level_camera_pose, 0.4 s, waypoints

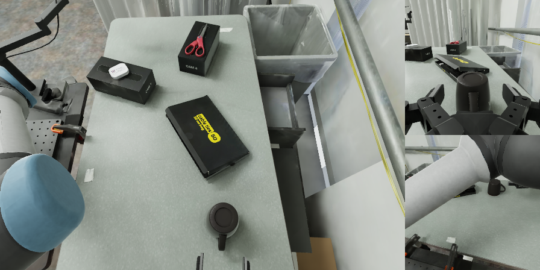R 41 551 -20, 8 14 99, 100 1 -9, 85. Camera 659, 0 89 45, 100 1 0
R510638245508514599600501491085

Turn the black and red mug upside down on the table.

done
